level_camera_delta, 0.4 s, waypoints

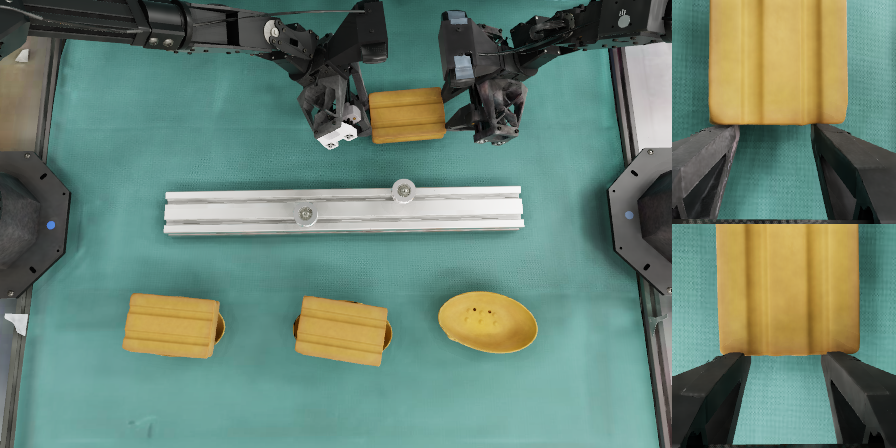R 160 643 294, -45 89 -4, -8 1 100, 38. L 37 648 289, 60 79 -12, 7 -20 -98, 38. Camera 681, -1 98 20, 100 1 0

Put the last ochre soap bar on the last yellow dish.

R494450478501501503499 L518424482502503491500
